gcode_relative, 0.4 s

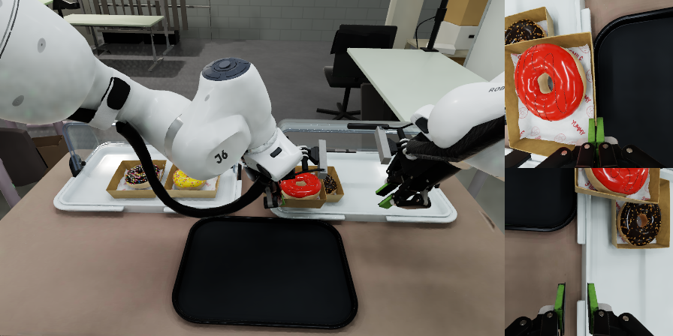R 441 -285 115, 27 38 -89, 96 -1 29, 23. L 447 -58 96, 28 -28 -92, -96 1 -29, 3. Camera -83 -5 546, 82 1 -57, 2 -100 1

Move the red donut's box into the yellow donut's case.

T1 G91 G1 X-3.6 Y-58.9 Z0.3 A0.0 B0.0 C0.0 S23.0
T2 G91 G1 X11.3 Y-56.2 Z-0.3 A0.0 B0.0 C0.0 S0.0
